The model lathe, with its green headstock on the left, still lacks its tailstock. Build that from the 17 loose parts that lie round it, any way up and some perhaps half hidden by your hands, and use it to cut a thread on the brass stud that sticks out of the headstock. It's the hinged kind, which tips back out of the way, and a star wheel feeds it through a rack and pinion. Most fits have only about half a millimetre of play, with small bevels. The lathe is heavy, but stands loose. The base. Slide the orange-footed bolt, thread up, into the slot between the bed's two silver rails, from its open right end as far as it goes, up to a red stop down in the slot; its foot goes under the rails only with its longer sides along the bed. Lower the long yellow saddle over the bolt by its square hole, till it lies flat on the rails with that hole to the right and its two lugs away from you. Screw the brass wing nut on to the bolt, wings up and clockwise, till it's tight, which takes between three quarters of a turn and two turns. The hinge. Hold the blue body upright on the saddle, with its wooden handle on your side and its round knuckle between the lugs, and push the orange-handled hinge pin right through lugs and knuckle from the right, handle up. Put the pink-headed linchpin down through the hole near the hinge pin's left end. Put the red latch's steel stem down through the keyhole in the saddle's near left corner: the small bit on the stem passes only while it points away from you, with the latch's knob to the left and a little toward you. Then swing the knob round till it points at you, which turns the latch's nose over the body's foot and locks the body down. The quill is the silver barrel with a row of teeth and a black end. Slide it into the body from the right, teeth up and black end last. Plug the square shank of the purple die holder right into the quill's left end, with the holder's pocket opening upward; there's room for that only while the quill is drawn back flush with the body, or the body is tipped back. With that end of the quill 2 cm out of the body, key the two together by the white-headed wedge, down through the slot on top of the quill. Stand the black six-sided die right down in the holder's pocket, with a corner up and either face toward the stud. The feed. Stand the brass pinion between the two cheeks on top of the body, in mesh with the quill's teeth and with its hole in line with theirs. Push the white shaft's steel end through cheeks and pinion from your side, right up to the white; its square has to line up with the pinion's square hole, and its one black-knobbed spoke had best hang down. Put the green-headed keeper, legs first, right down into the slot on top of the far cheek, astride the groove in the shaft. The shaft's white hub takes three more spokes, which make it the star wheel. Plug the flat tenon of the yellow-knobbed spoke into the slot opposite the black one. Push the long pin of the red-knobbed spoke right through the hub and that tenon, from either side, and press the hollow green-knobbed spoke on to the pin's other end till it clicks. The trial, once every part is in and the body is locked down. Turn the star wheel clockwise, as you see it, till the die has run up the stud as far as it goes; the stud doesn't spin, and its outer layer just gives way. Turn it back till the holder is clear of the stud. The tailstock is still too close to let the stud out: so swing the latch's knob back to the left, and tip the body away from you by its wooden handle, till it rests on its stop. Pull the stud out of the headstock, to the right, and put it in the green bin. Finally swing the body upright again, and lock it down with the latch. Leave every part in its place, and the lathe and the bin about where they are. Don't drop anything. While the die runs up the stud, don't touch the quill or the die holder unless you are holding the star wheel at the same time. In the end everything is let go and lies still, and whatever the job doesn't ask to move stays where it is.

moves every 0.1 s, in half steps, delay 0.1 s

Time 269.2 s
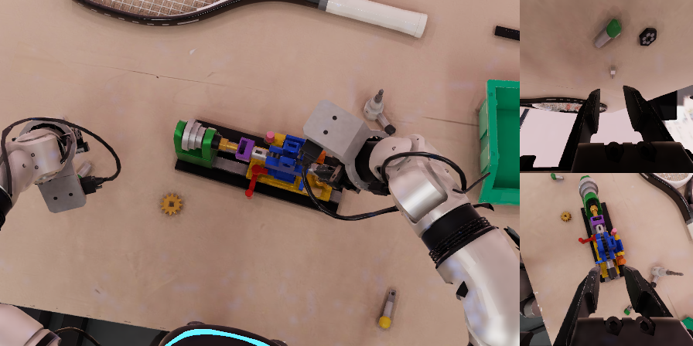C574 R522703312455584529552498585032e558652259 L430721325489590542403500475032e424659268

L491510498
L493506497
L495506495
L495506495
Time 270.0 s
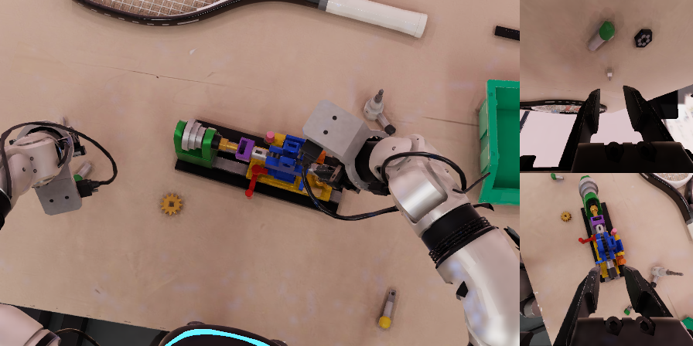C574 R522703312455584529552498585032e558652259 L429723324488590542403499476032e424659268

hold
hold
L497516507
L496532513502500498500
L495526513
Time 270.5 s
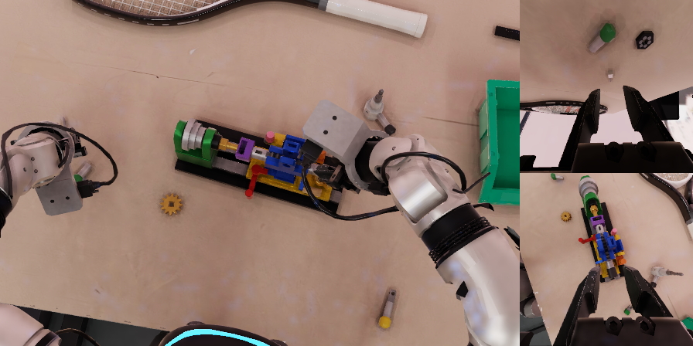C574 R522703312455584529552498585032e558652259 L429725325490590542403500477032e424660269

L491524514
L493522514500498498500
L492528512
L489518508
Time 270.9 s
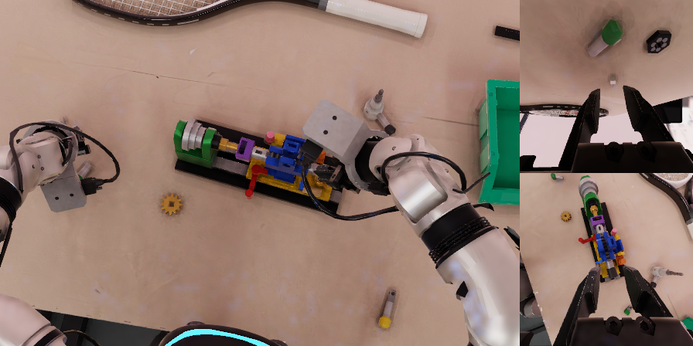C574 R522703312455584529552498585032e558652259 L429729327491590542403501476032e426663271

L491516504
L493514505
L495514505
L493514505500500500500
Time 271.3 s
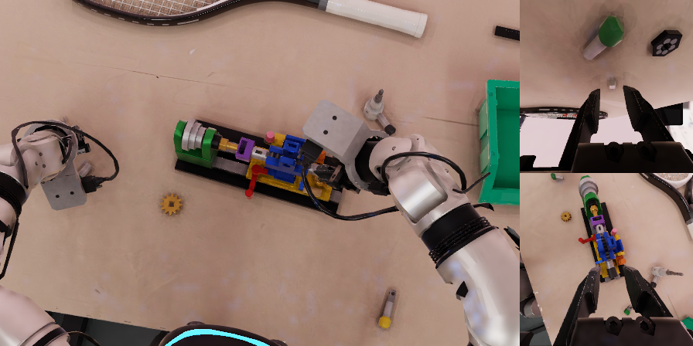C574 R522703312455584529552498585032e558652259 L428732329491590542403502476032e428665273

L493516505
L493514505
L495508503
L492504500
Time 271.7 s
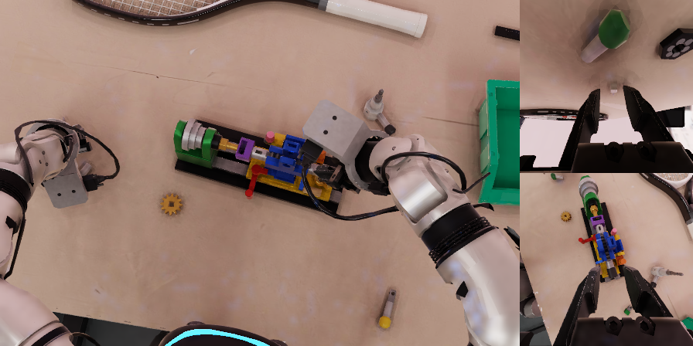C574 R522703312455584529552498585032e558652259 L428734330492590542403502476032e429667274

L495504497500498500468
L495504497500498500468
L498502498500500500482
L498500500500500500493
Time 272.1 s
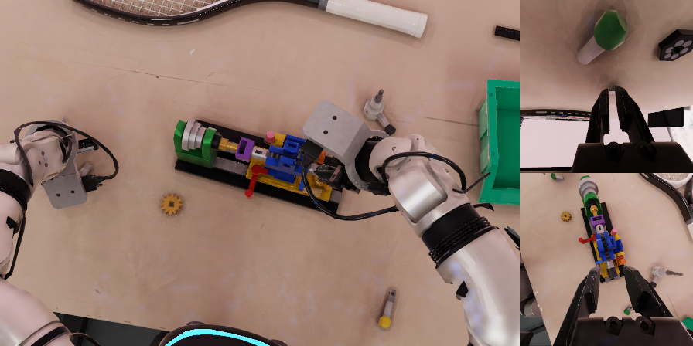C574 R522703312455584529552498585032e558652259 L428734329492590542403502476008e429667274

L498500498500500500493
L498500498500500500493
hold
hold
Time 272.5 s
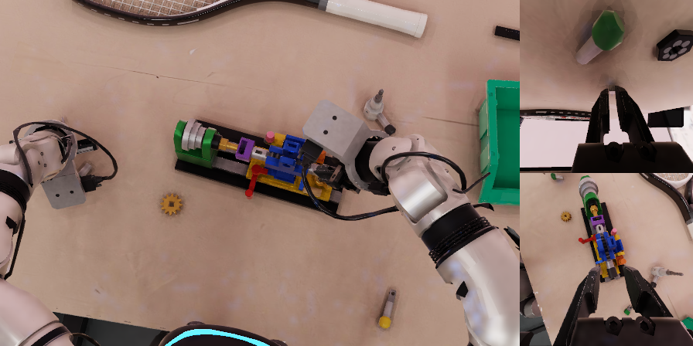C574 R522703312455584529552498585032e558653259 L427734329492590543403503476008e429667274

hold
R496502503506492511500 L500488500
R493504507511486524500 L502476502
R491500514517480531500 L504458499
R489492518521478533500 L506446499
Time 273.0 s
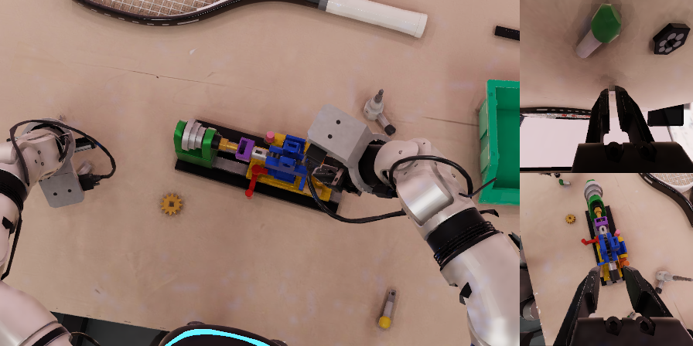C574 R521705312444578528547502588032e559656259 L427731329491590543403502476008e427665273

R489490518521476534500 L516446489500492490493
R489492516521476534500 L529454480500484482493
R487492517521476534500 L542466475500476471493
R489490516523478532500 L553470481502472467493
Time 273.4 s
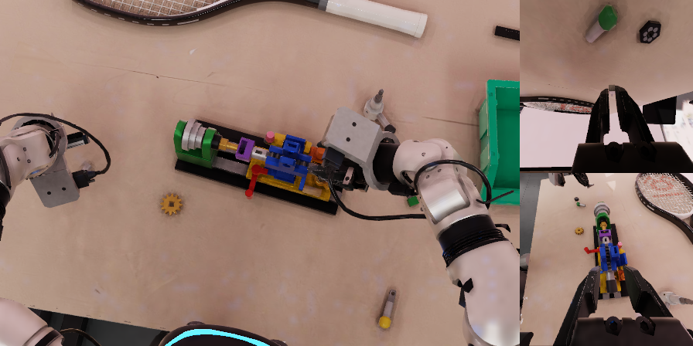C574 R519706314425561526534502594032e560663259 L428723326493591542406507468008e425660269

R495488513516486521500 L558472486501470463493
R502488510510494510500 L556474487501468463493
R503490504 L556474487501466463493
R498496500 L556476487501466463493
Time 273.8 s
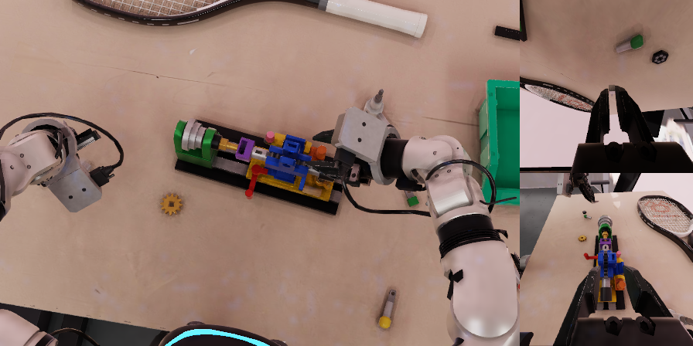C574 R518705315419553525529499596032e558668260 L435719323501591541415522453008e422658266

L555476487501466463493
L553478487501466465493
L551478490501466465493
L551478490501466465493
